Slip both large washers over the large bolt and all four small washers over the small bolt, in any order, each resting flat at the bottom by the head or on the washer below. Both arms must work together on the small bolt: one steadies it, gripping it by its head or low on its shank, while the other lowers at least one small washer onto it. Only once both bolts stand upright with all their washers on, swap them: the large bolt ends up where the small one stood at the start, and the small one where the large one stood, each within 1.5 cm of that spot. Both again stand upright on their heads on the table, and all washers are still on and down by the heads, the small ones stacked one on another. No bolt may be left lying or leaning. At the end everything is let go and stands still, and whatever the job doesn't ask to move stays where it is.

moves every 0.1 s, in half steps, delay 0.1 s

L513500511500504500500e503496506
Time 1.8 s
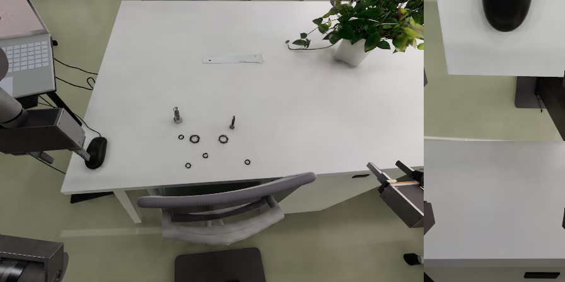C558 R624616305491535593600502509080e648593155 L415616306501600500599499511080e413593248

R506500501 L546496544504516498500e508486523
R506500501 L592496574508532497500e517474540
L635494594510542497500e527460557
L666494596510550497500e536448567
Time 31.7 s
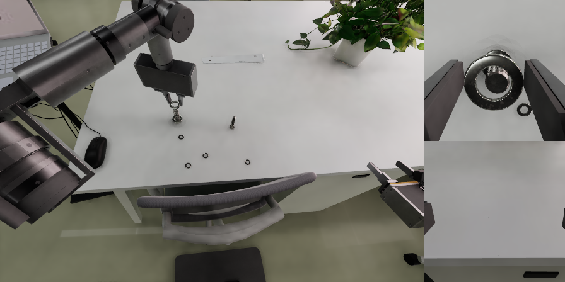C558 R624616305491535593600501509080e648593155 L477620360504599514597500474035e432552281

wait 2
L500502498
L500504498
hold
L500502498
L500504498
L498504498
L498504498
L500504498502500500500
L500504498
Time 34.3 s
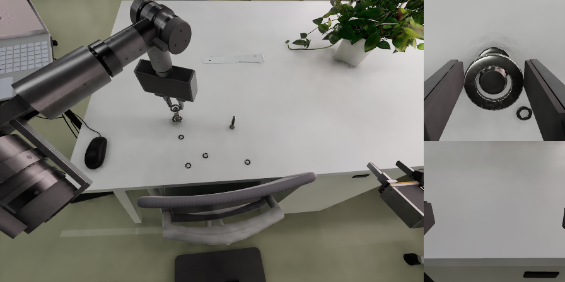C558 R624616305491535593600501509080e648593155 L477623359506598517596499473035e430557279

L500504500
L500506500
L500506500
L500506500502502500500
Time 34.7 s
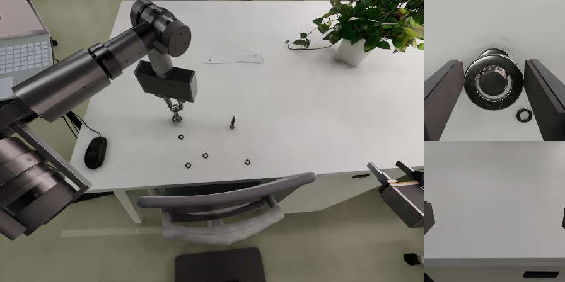C558 R624616305491535593600501509080e648593155 L477623359505598518597499474035e429558279

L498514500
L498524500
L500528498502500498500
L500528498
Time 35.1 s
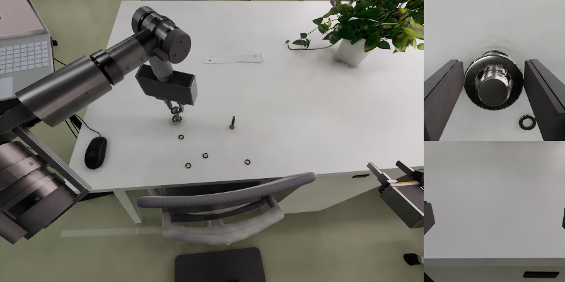C558 R624616305491535593600501509080e648593155 L477627359506598519596499474035e429560278

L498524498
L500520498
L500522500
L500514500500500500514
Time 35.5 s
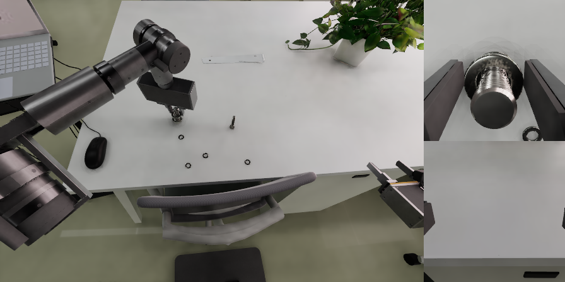C558 R624616305491535593600501509080e648593155 L476632359506598520597499474035e428562277

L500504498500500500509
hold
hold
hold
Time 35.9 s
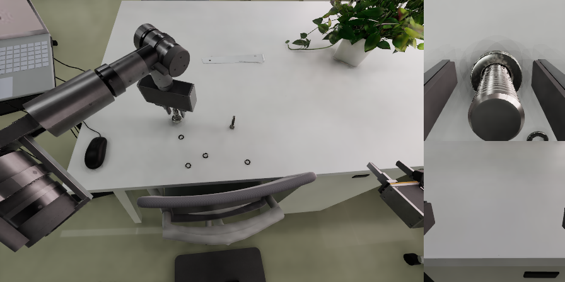C558 R624616305491535593600501509080e648593155 L476633359506598520597499474044e428563277

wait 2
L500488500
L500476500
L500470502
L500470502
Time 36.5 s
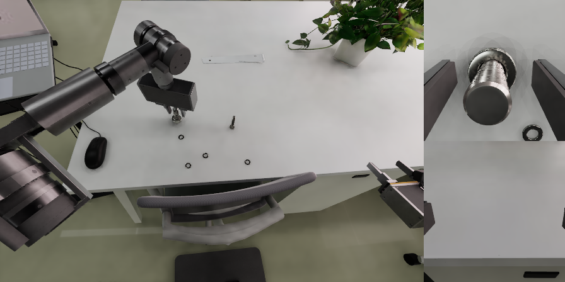C558 R624616305491535593600501509080e648593155 L477631359506598520596499474044e428562277

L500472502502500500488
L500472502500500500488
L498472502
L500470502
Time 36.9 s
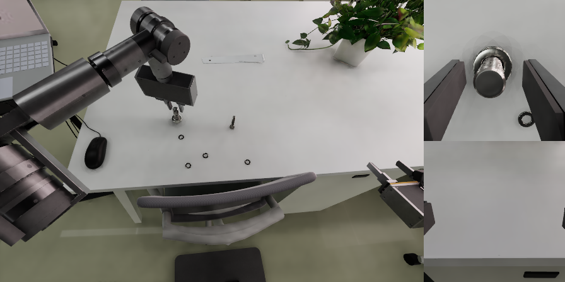C558 R624616305491535593600501509080e648593155 L477625358506598520596500474033e428560278

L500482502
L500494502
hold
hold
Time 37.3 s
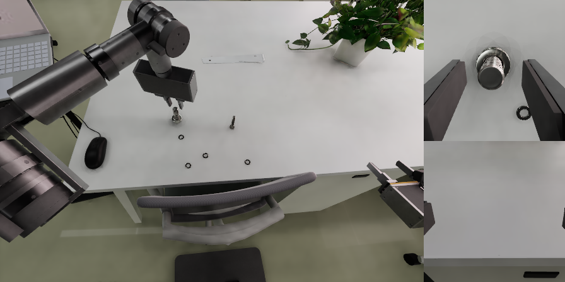C558 R624616305491535593600501509080e648593156 L477622359506598520596500473032e428559279

R494506505498500502500e495506508
R479518516494498505500e488520525
R457528533489498513500e478536548
R434538549484496519500e468550572
R411536561482492521500e458558597
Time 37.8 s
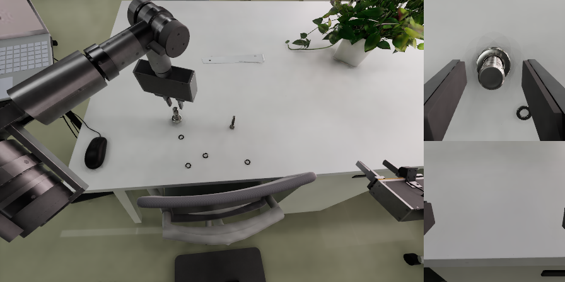C558 R618622309487542590599508510080e645598163 L477622359506598520596500473032e428559279

R388530569478490522500e450560618
R365518573476486522500e444556636
R351498572476480520500e441544650
R348480565476478518500e441530656
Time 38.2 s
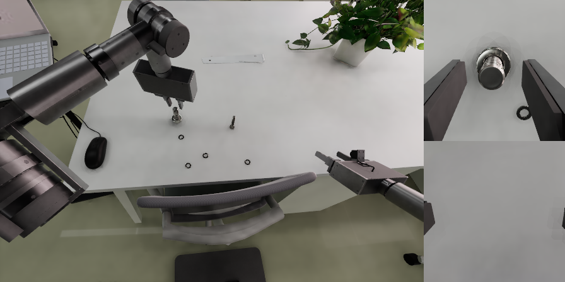C558 R593630321472556578595526515080e635609187 L477622359506598520596500473032e428559279

R351466556477478512500e441514656
R362454543479476506500e443500650
R379446530482476502500e446488638
R400444520484480499500e454480621
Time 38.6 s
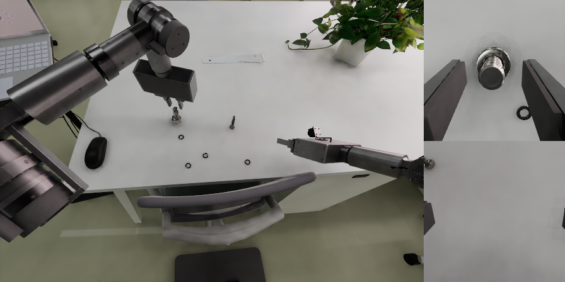C558 R564626330456567559590537525080e623612218 L477622359506598520596500473032e428559279

R421448513488484497500e462476599
R445458509494488498500e472478572
R469474507498492498500e485486541
R490488503e493494517
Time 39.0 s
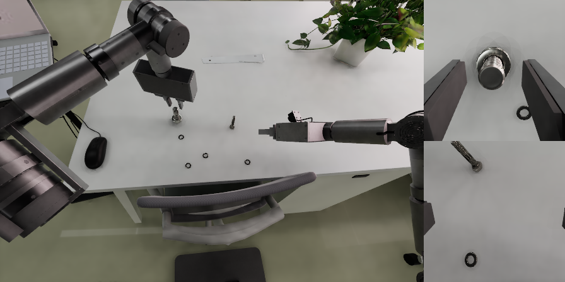C558 R549618332452573548587538531080e616608236 L477622359506598520596500473032e428559279

R498496502
hold
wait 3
R486506495496496498500e495496510
R455522484489488493500e485488531
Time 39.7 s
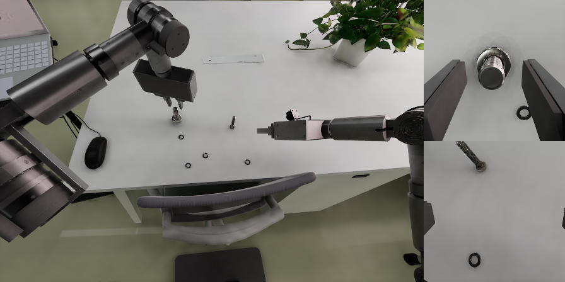C558 R548618331451574547587537532080e615607239 L477622359506598520596500473032e428559279

R422536469481478484500e473474558
R411548458476470474500e463460579
R425552456475468464500e456448593
R455548462478472454500e456438595
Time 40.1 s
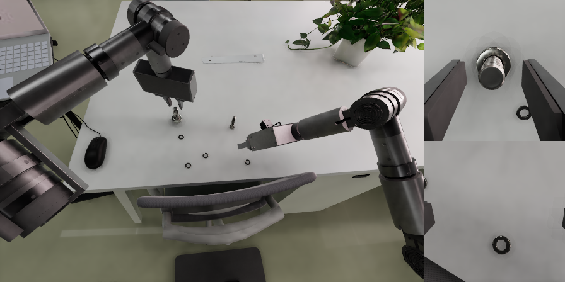C558 R534628323458587525586529541080e609602251 L477622359506598520596500473032e428559279

R488540475482478450500e456432591
R515526491486484453500e463434577
R528512504491492459500e471444558
R521502508498496474500e481464535
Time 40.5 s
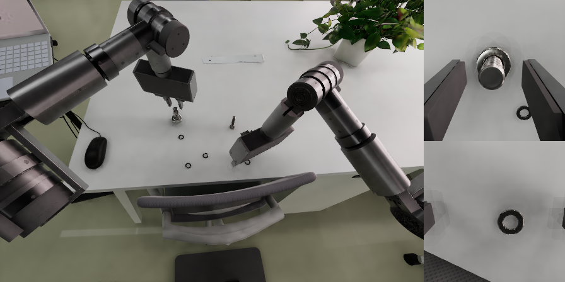C558 R533637318489599507586506551080e602590267 L477622359506598520596500473032e428559279

R507498507501498492500e493486513
hold
hold
hold
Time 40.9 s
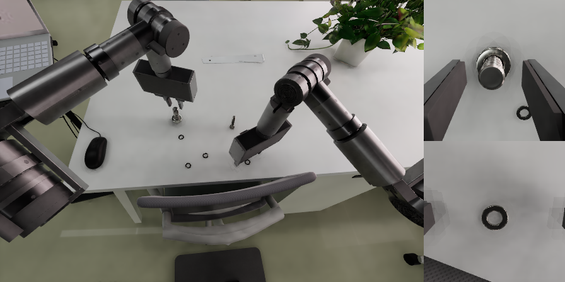C558 R535637319496600507585500552080e600586271 L477622359506598520596500473032e428559279

hold
R500502498500500500460
R500504498500498500460
R500504498500498500468
R500504498500500500484
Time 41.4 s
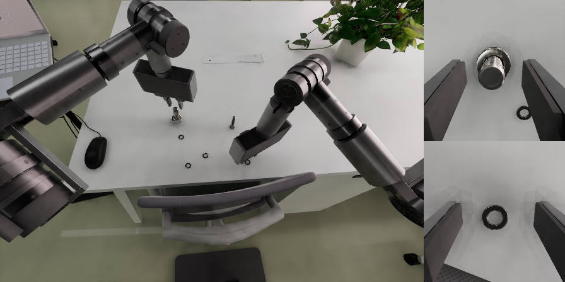C558 R535637318496600507585500553039e600586271 L477622359506598520596500473032e428559279

R500504496502498500494
R500504496
R500506498500498502500
R500504498
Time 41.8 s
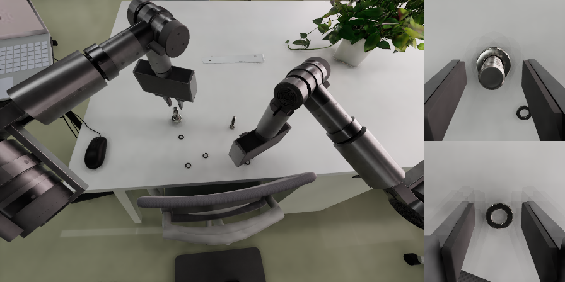C558 R535638318496600507584500554028e600587270 L477622359506598520596500473032e428559279

R502504498502498500500
hold
hold
hold
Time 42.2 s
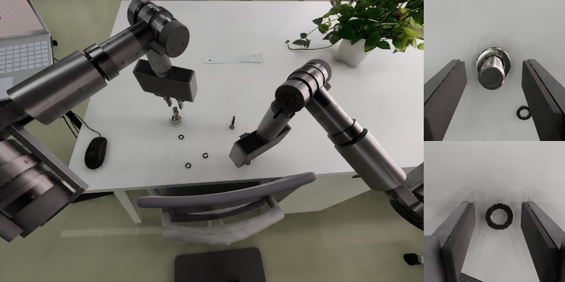C558 R535638317495600508584500555028e601588269 L477622359506598520596500473032e428559279

hold
R500502500
R500504502
R500506500500498502500
R500506500
R502506500500498500500
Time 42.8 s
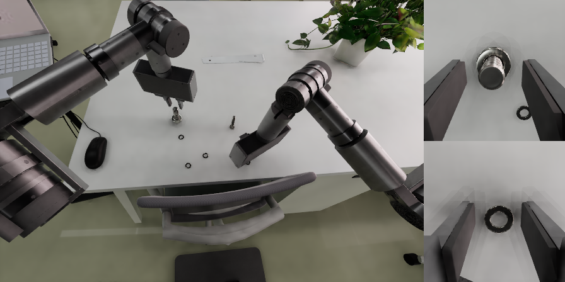C558 R535639318494599508583500556028e601588269 L477622359506598520596500473032e428559279

R500504500
R500504500502498500500
R500504500
R500504500502498502500
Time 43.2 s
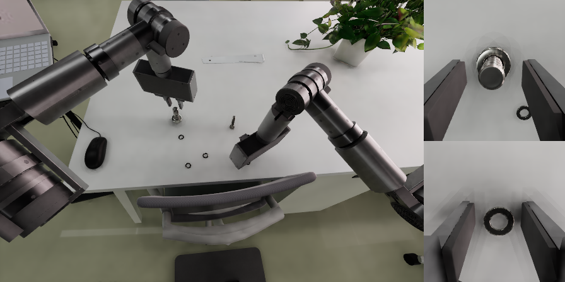C558 R535640318494599509582500557028e602589269 L477622359506598520596500473032e428559279

hold
R502502500500500500486
R502500500500500500486
R502502500500500500495
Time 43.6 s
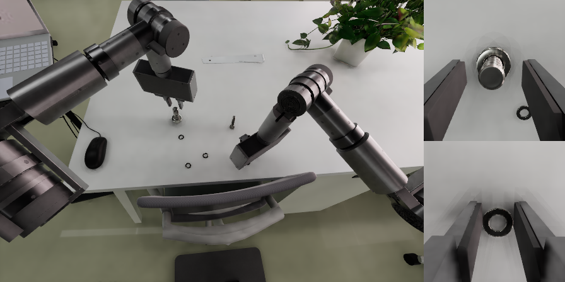C558 R534640318493599510582500558018e603589268 L477622359506598520596500473032e428559279

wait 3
R500500500500500500507
R500498500
R505490492
R509482487
R509478487
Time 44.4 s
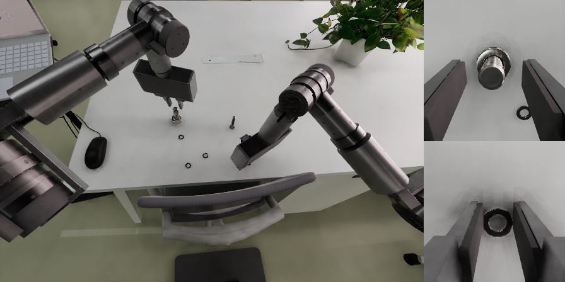C558 R535639317493599510582500558018e603589268 L477622359506598520596500473032e428559279

R511478487
R511480487
R507488493
R500496498
